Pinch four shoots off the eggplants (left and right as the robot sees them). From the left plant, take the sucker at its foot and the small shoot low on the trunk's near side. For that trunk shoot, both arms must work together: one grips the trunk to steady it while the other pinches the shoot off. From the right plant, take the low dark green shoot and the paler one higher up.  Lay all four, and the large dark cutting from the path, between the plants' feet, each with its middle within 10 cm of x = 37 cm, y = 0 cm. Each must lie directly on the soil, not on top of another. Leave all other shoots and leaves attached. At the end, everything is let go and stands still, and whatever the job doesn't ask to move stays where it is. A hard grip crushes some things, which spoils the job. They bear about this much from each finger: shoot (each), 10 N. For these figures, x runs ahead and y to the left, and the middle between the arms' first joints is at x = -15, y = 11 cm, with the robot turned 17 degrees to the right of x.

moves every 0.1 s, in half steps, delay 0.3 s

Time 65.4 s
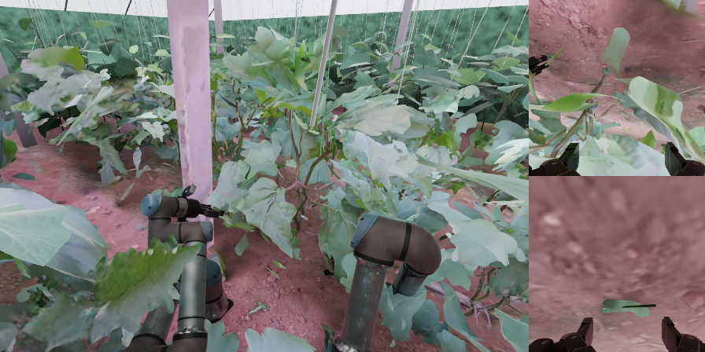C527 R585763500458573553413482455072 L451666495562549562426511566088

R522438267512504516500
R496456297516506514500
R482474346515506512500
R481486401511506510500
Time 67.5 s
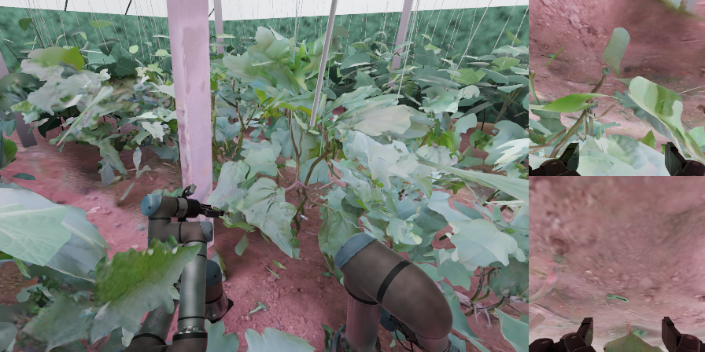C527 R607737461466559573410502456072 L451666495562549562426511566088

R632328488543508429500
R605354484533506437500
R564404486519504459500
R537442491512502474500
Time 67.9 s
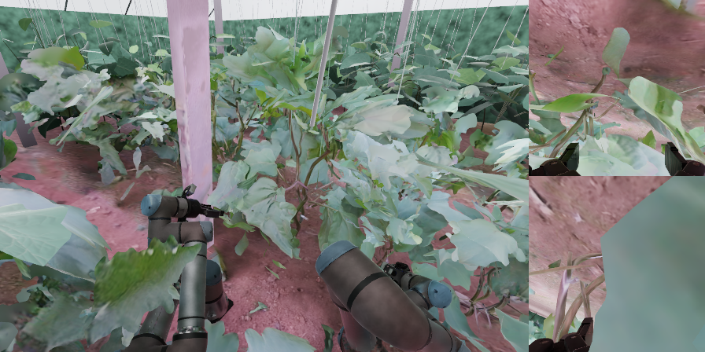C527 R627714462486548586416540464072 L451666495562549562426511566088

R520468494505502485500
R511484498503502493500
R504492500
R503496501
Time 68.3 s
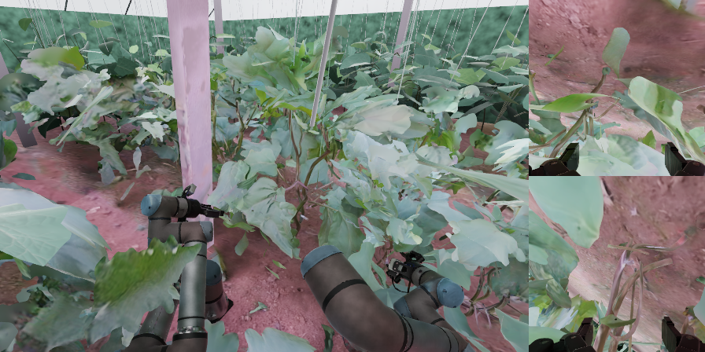C527 R634703460495543590423556469072 L451666495562549562426511566088

hold
hold
hold
hold
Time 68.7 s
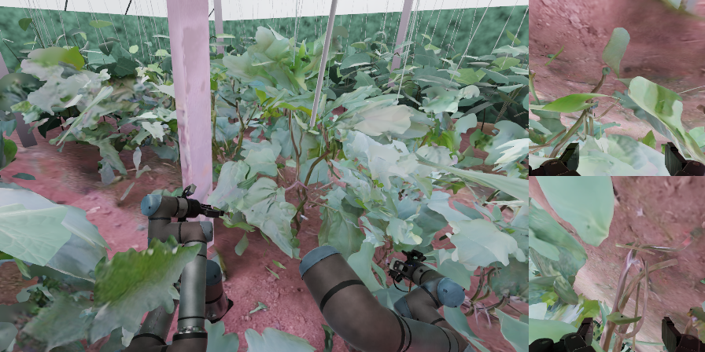C527 R635702460496542591424557470072 L451666495562549562426511566088

hold
hold
hold
hold
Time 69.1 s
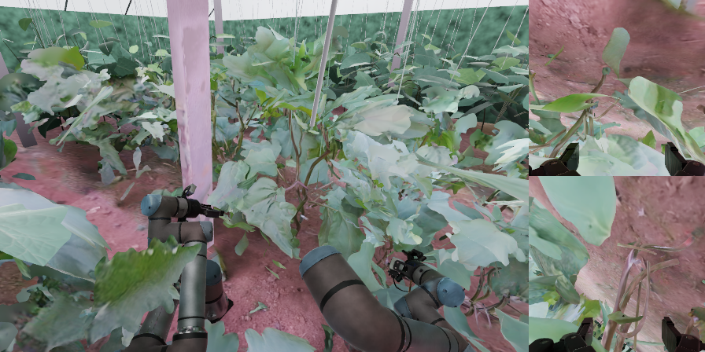C527 R635702460496542591424557470072 L451666495562549562426511566088

R499500503
R501504509
R502508522497498499500
R502514534
R503518546
R501522554
R497524556
R495522553502502499500
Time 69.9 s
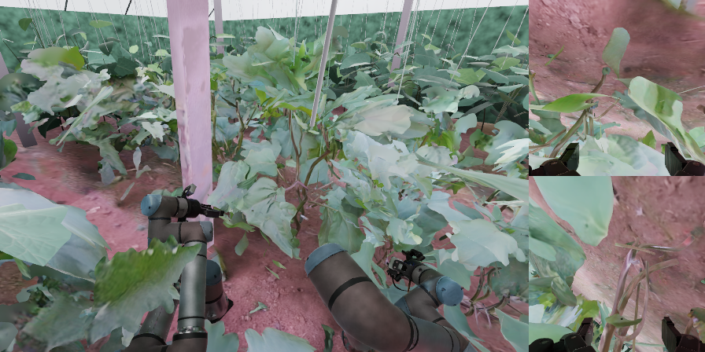C527 R635703463495543590424557469072 L451666495562549562426511566088

R495518541
R496510528
R499506517
R501502509
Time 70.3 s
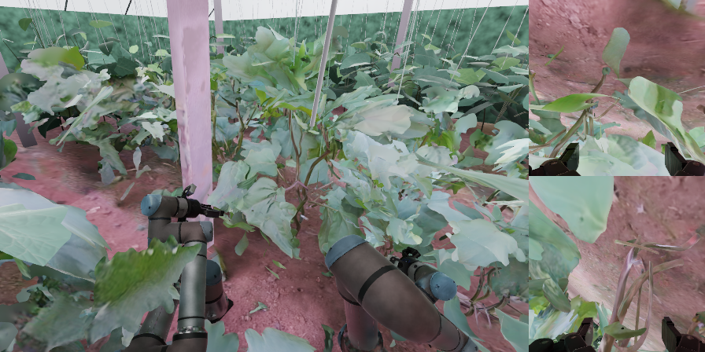C527 R635706469495543590424557469072 L451666495562549562426511566088

R502500503
hold
hold
hold
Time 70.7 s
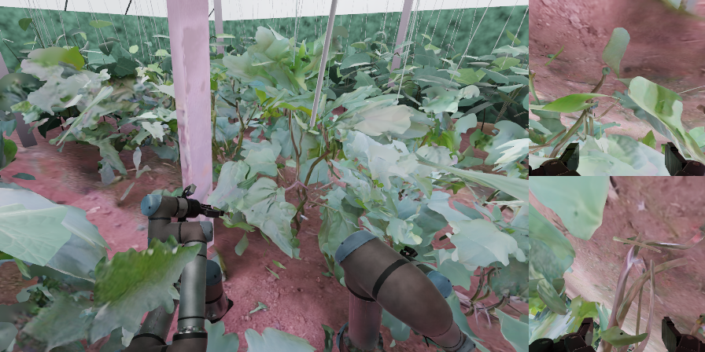C527 R634707471496543590424557469072 L451666495562549562426511566088

hold
R500498500500500500467
R500498500500500500467
R500498500500500500467
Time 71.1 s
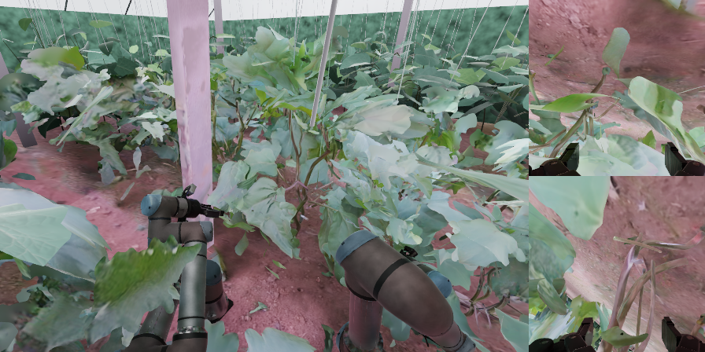C527 R634707472496543590424557470072 L451666495562549562426511566088

hold
R500500500500500500482
hold
hold
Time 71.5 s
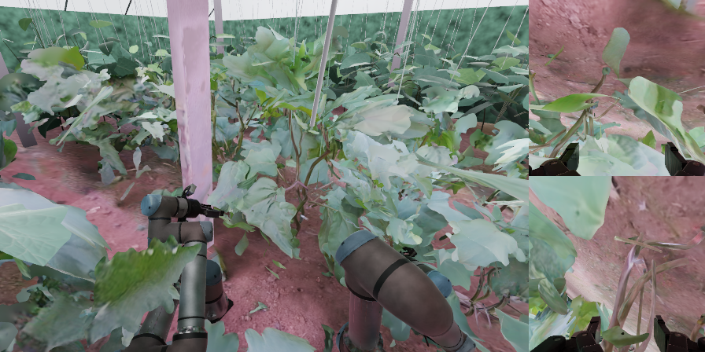C527 R634707472496543590424557470042 L451666495562549562426511566088

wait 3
R499502498
R499504498
R499506494
R499510491
R499506487
R500504481
R502498480
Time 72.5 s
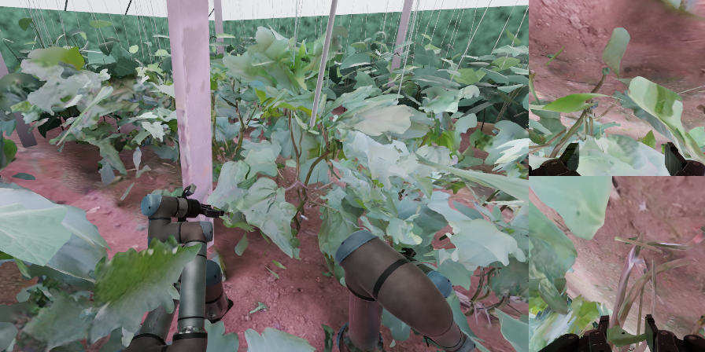C527 R634707471496543590424558470040 L451666495562549562426511566088

R502496480
R502494480
R501494483
R501494483
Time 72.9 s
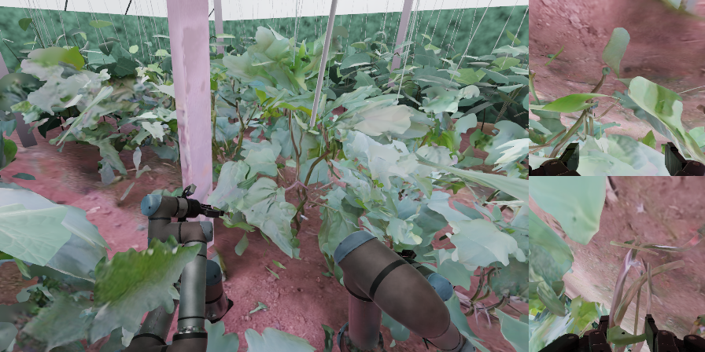C527 R634708469496543590424557470040 L451666495562549562426511566088

R500494486
R500494486
R500494488
R501496490
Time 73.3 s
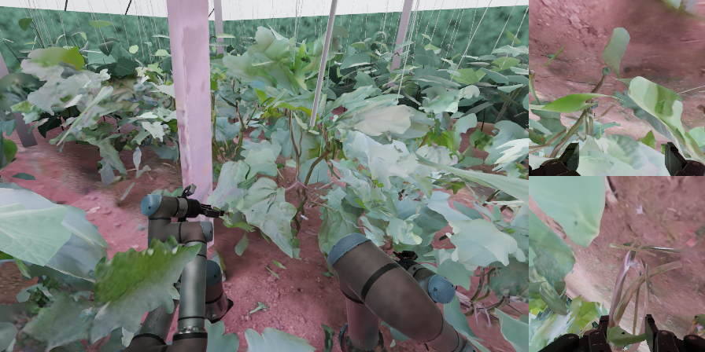C527 R634707467496543590424557470040 L451666495562549562426511566088

R501496490
R502496492
R502496492
R500496493
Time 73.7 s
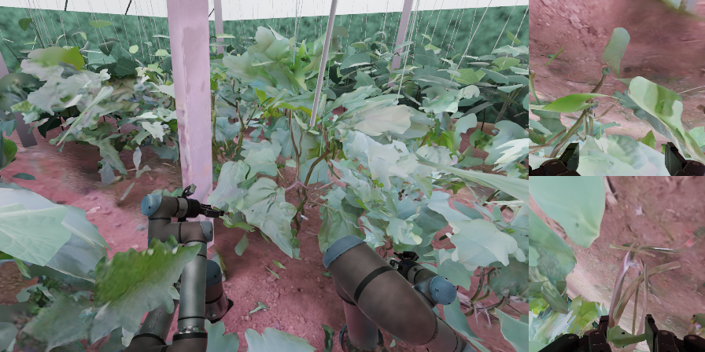C527 R634707466496543590424557470040 L451666495562549562426511566088

R500496493
R499496491
R499494491
R501494490
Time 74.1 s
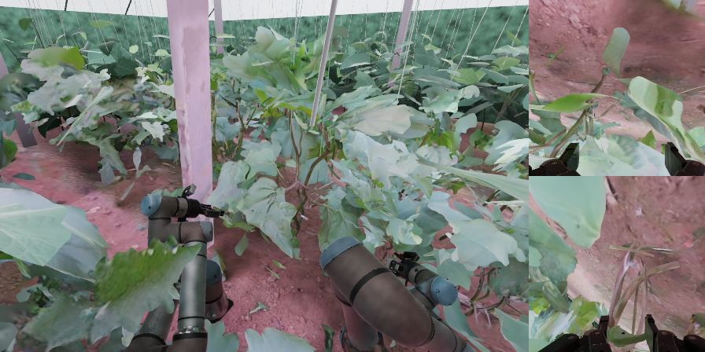C527 R634706465496543590424557470040 L451666495562549562426511566088

R502494492
R502496492
R501496494
R500498496
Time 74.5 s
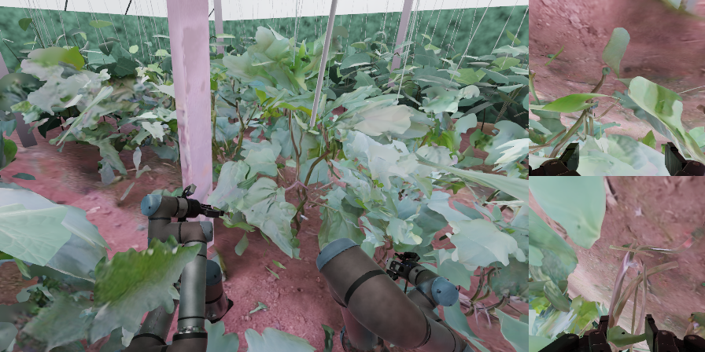C527 R634706464496543590424557470040 L451666495562549562426511566088

hold
hold
hold
hold
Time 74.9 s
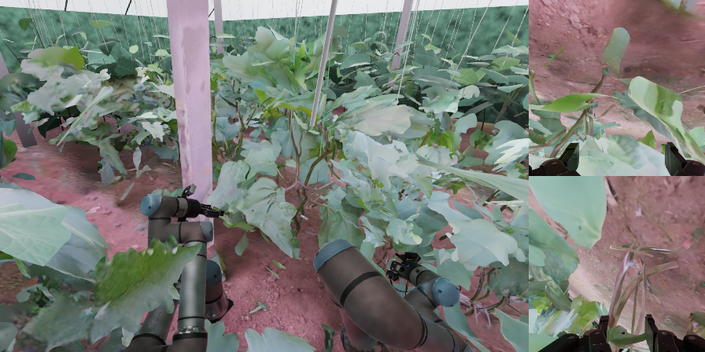C527 R634706463496543590424557470040 L451666495562549562426511566088

hold
hold
R486524504495498508500
R445584511483498529500
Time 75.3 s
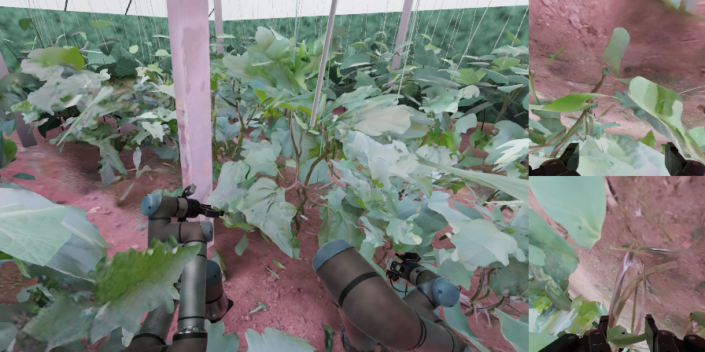C527 R634706463496543590424557470040 L451666495562549562426511566088

R384664511462496557500
R316740497439496580500
R336708494445496570500
R300732467431496571500
R349668467446496550500
R337670446443496548500
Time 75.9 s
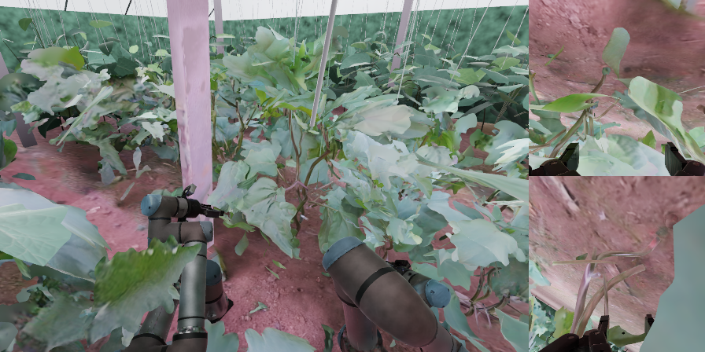C527 R623721464486552584415537463040 L451666495562549562426511566088

R359642444449496539500
R394604455460496527500
R430568468473498517500
R462538481485498510500
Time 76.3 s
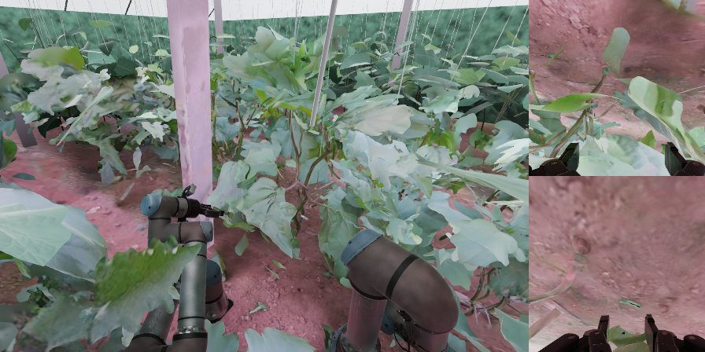C527 R601747460468566568410502456040 L451666495562549562426511566088

R481518488493500504500
R491510494
R495504496
hold
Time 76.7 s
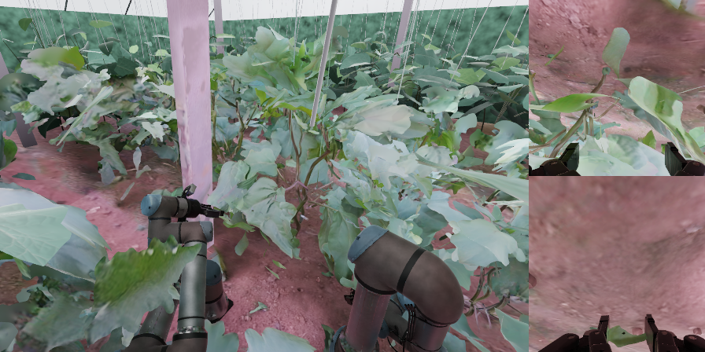C527 R593755456462571560411491455040 L451666495562549562426511566088

hold
hold
hold
hold
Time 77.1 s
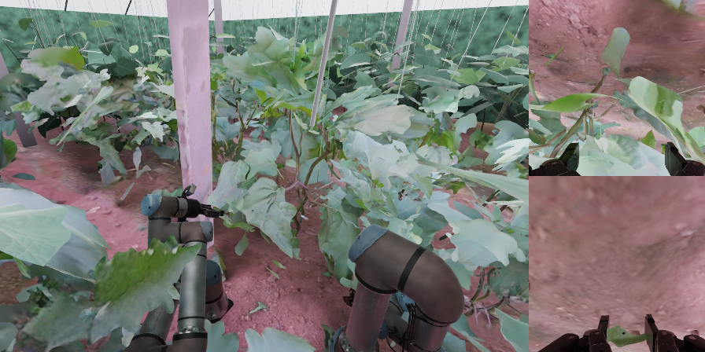C527 R592755456462571560411490456040 L451666495562549562426511566088

R503498512
R509496544500494500500
R511498592500490500500
R505504651499484498500
R484516704500480500500
R452534744500476500500
R451534701500482500500
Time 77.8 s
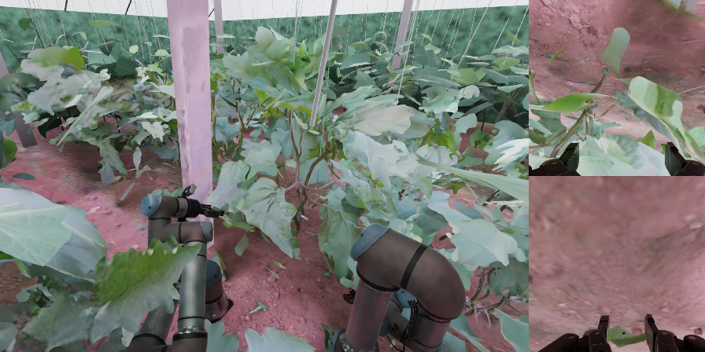C527 R593755462461571559412490453040 L451666495562549562426511566088

R417550707501480502500
R394562696501482502500
R379568684504482502500
R389562650504486502500
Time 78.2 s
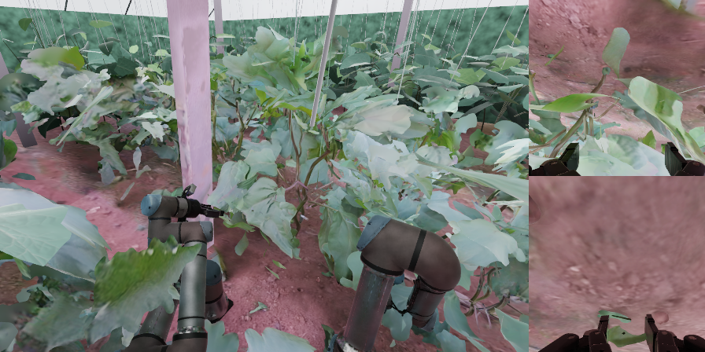C527 R590758485456571555416490447040 L451666495562549562426511566088

R417546601502490503500
R446530560501494502500
R470516531
R486508516
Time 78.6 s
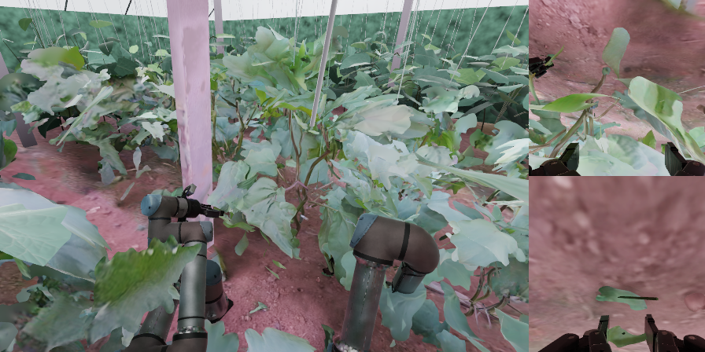C527 R576765508452570553420490440040 L451666495562549562426511566088

R495504508
R498502504
hold
hold
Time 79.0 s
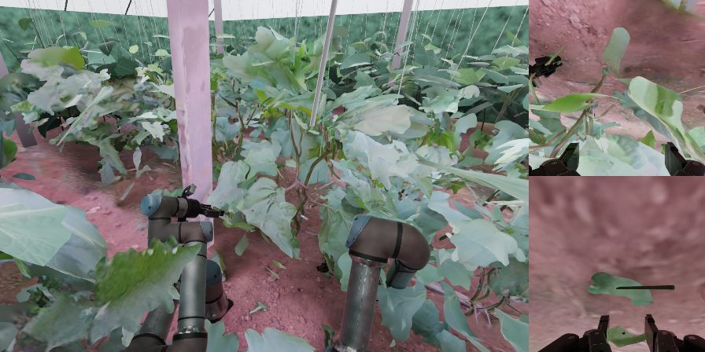C527 R573767512451570552421490439040 L451666495562549562426511566088

hold
hold
R502500499500500500540
R502500499500500500540
R502500499500500500540
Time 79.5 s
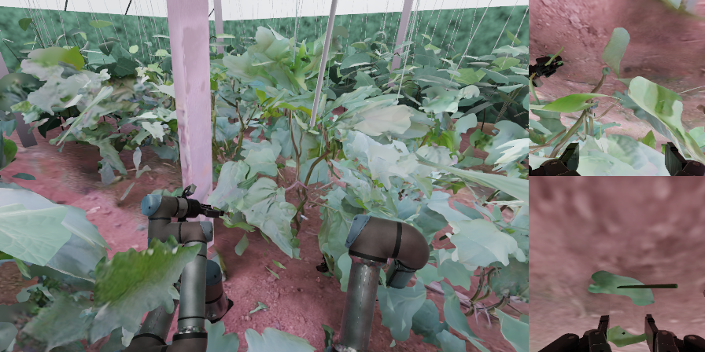C527 R573767512451570552421490439040 L451666495562549562426511566088

R502500499500500500540
R502500499500500500526
R502500499500500500510
hold
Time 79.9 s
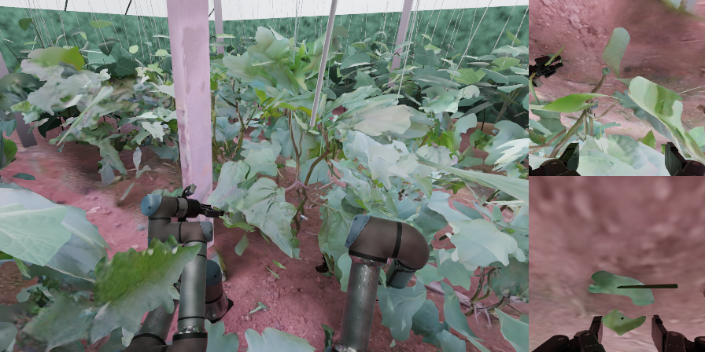C527 R573768512451570552421490439070 L451666495562549562426511566088

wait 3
R512492485499502498500
R544480442499506494500
R581468381495510489500
R609462316492516484500
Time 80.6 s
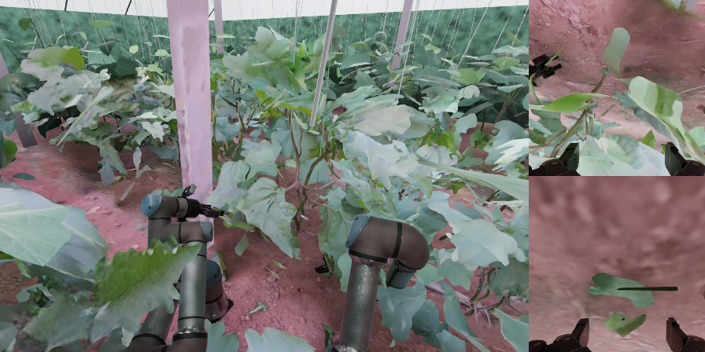C527 R573768512451570552421490439080 L451666495562549562426511566088

R612464272490518480500
R584476310490514485500
R563486314492512486500
R540494352494510490500
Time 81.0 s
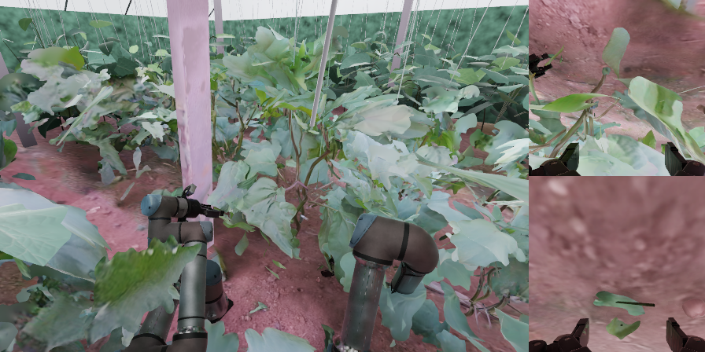C527 R583764497456573553418492443080 L451666495562549562426511566088

R524498395496506493500
R514500432497504495500
R507500462
R503500482
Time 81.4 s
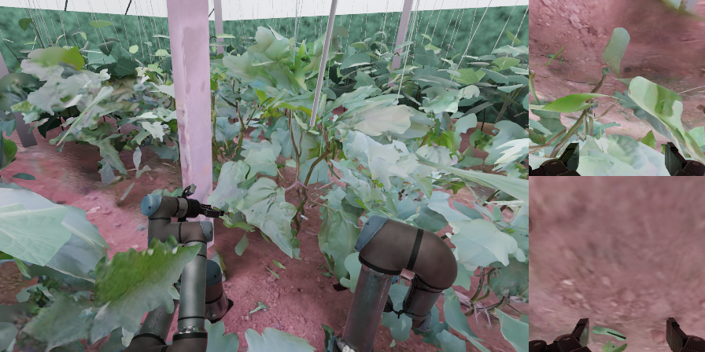C527 R590762476463577552415495447080 L451666495562549562426511566088

R502500492
R502500496
R501502497
hold
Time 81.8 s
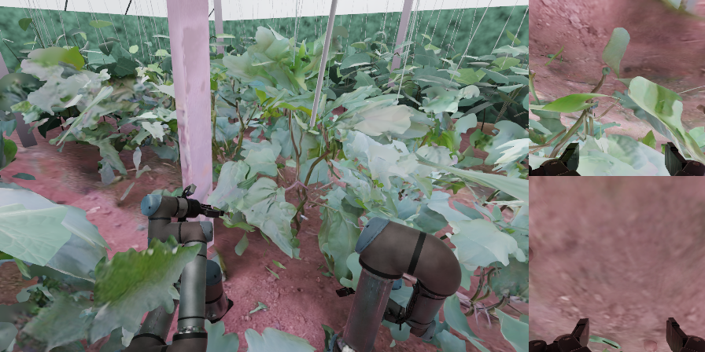C527 R591761472464578552415496448080 L451666495562549562426511566088

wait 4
R499500498498500501500
R498500489495502503500
R498498475490504506500
R498496459485506510500
R497496438478508514500
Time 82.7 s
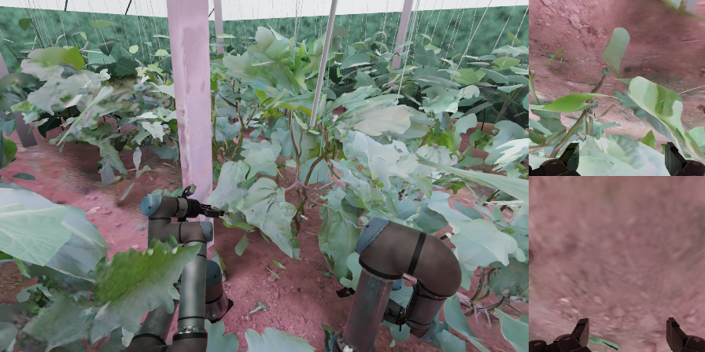C527 R591762471464578552415495448080 L451666495562549562426511566088

R491496418473510517500
R485494401468512520500
R476494386464512522500
R465492373461514524500
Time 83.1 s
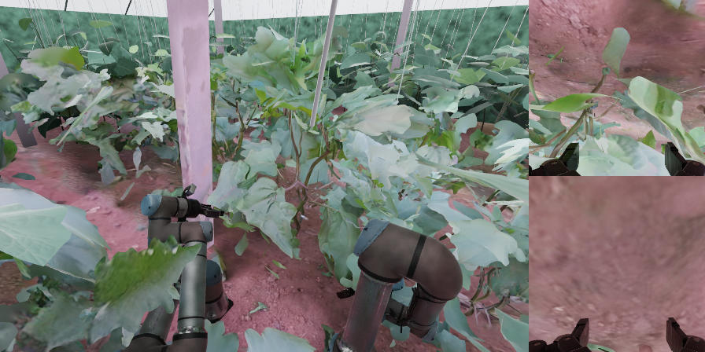C527 R591762466462580547414488451080 L451666495562549562426511566088

R456492365459514528500
R445490360457514529500
R435490359458514531500
R429488360461512532500
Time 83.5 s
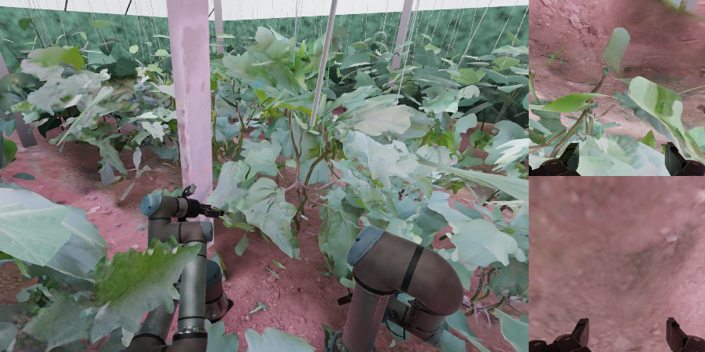C527 R588761454458582538413475457080 L451666495562549562426511566088

R424488368462512531500
R425486377467512530500
R427486390470510528500
R434488407473508524500
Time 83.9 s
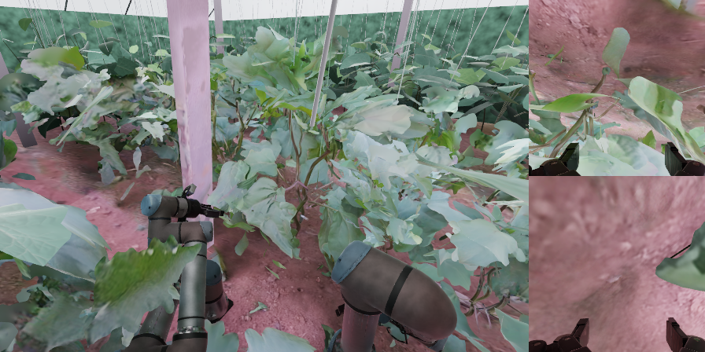C527 R580760435448582525416456470080 L451666495562549562426511566088

R443490425479506520500
R459492446483504515500
R472496466489504509500
R483498480494502506500
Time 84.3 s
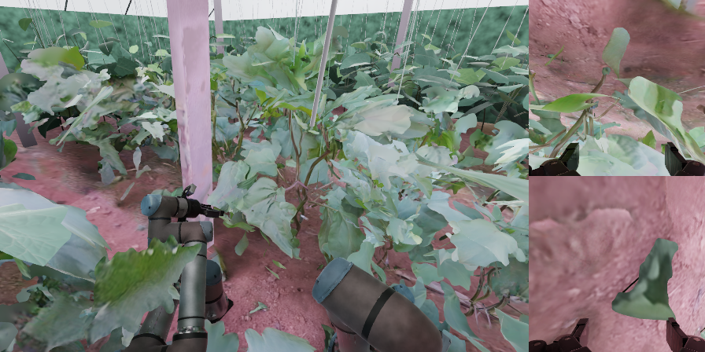C527 R572758423440578518420443479080 L451666495562549562426511566088

R491498489
R497500495
hold
hold
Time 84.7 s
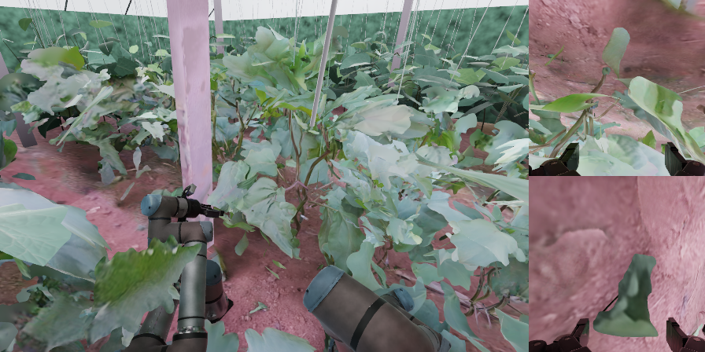C527 R569758419437576515422439483080 L451666495562549562426511566088

hold
R499502498499502498500
R492506495492504495500
R487514491485506491500
R480522487477510486500
R473528484471516480500
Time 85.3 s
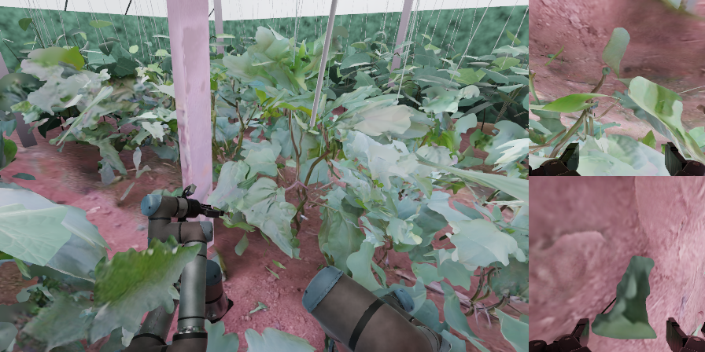C527 R569758418437576515422439484080 L451666495562549562426511566088

R469532481469520477500
R468532482470524474500
R469530484472524475500
R472524489478522476500
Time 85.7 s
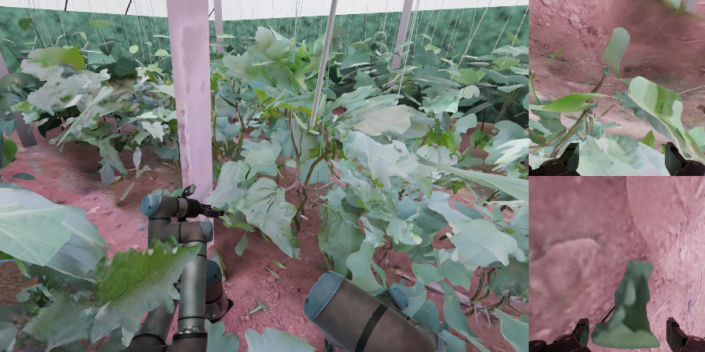C527 R567760417441580511419442491080 L451666495562549562426511566088

R479518492484518482500
R485510495490512487500
R491506496496508493500
R494502499
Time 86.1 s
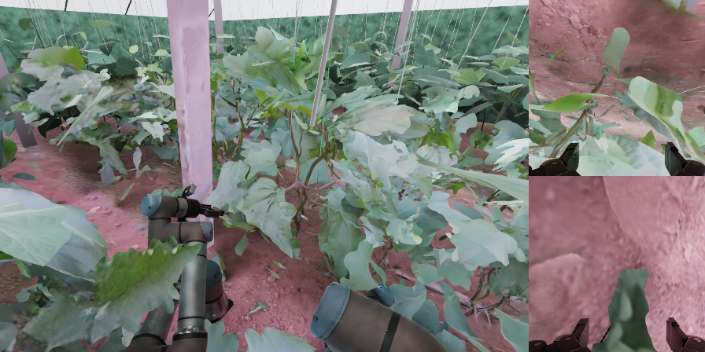C527 R563764415452588506413452507080 L451666495562549562426511566088

hold
hold
hold
hold
